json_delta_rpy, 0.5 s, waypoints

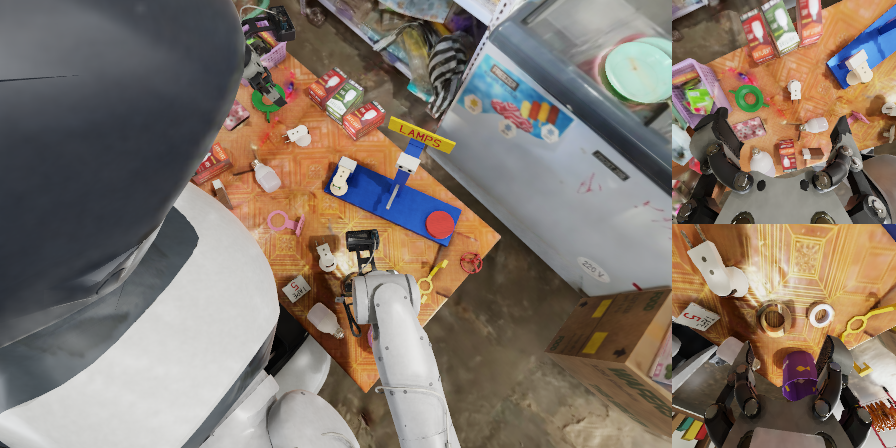R 254 -164 90, 14 16 -98, 77 -64 1, 91. L 410 297 231, 44 -16 -88, -34 -94 0, 121. Camera 128 -177 925, 20 19 -96, 71 -71 1

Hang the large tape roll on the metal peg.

{"right": {"position": {"x": -19.2, "y": 13.5, "z": -21.4}, "rotation": {"roll": -1.7, "pitch": 2.0, "yaw": 4.8}}, "left": {"position": {"x": 0.0, "y": 0.0, "z": 0.1}, "rotation": {"roll": 0.0, "pitch": -0.1, "yaw": 0.0}}}
